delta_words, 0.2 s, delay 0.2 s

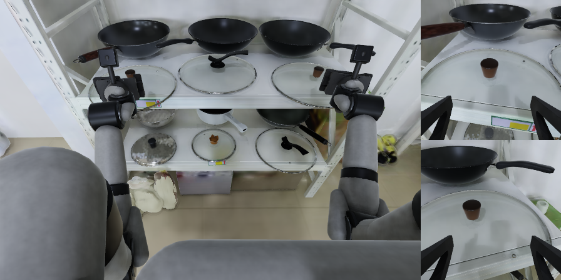R 419 339 613, 26 19 95, 96 -1 -26, 78. L -270 338 586, -17 19 97, 99 0 17, 81. Base. Camera 21, 0 72 70, 100 0 0

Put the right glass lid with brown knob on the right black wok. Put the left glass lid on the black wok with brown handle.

R right 0 open 1 L close 1 B520503500
